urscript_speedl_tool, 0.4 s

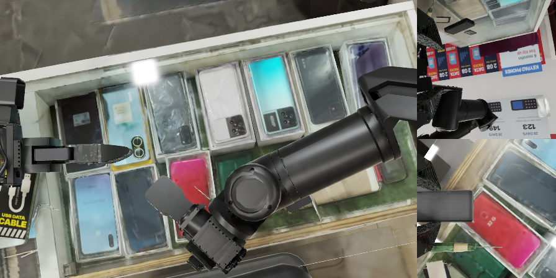R 8 1039 41, 0 100 -1, 67 1 74, 47. L -127 873 181, 100 3 3, 3 -99 -17, 58. Camera 1054, 0 97 23, 100 0 0

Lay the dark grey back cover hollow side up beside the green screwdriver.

speedl(in_tool([0.000, -0.002, -0.001, -0.02, 0.00, 0.00]), a=5) # right
rq_move(96) # right
speedl(in_tool([0.000, 0.000, 0.000, 0.00, 0.00, 0.00]), a=5) # left
rq_move(97) # left
